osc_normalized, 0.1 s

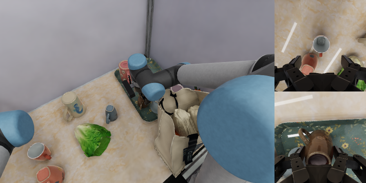R 499 -297 71, -2 -13 -99, 99 -17 0, 60. L 548 251 217, 0 0 -100, 51 -86 0, 85. Camera 150 1 757, 48 -35 -81, -60 -80 0

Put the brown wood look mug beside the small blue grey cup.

[-0.039, 0.116, 0.052, 0.000, 0.000, 0.000, 0.54, 0.000, 0.000, 0.000, 0.000, 0.000, 0.000, -1.00]
